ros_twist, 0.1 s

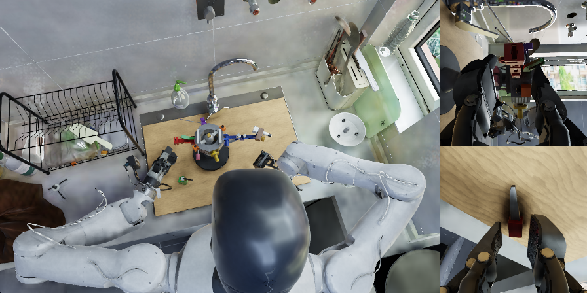R 320 -182 27, -9 0 -100, 80 -59 -7, 27. L 391 247 184, 89 -45 1, -1 0 100, 33. Camera 50 48 1243, 32 1 -95, 1 -100 -1

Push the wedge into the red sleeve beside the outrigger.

right_twist: {linear: {x: 0.000, y: 0.000, z: 0.000}, angular: {x: 0.00, y: 0.00, z: 0.00}}
right_gripper: {position: 0.024}
left_twist: {linear: {x: 0.000, y: 0.000, z: 0.000}, angular: {x: 0.00, y: 0.00, z: 0.00}}
left_gripper: {position: 0.033}
